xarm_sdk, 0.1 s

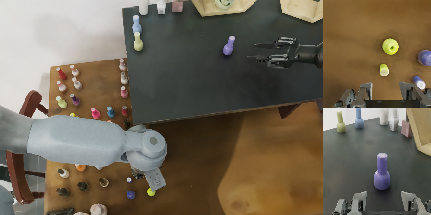R 559 -367 356, 53 71 -47, 80 -60 0, 49. L 285 3 113, 0 0 -100, -31 95 0, 39. Camera 114 -19 995, 42 -6 -91, -14 -99 0
right.set_servo_cartesian([559.5, -366.7, 355.8, -179.4, -62.2, 52.4])
right.set_gripper_position(408)
left.set_servo_cartesian([284.5, 2.8, 112.8, 179.9, 0.2, -161.8])
left.set_gripper_position(326)

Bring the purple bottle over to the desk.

right.set_servo_cartesian([560.8, -366.3, 356.0, -179.8, -62.3, 52.9])
right.set_gripper_position(420)
left.set_servo_cartesian([284.7, 2.7, 112.8, 180.0, 0.3, -161.9])
left.set_gripper_position(333)
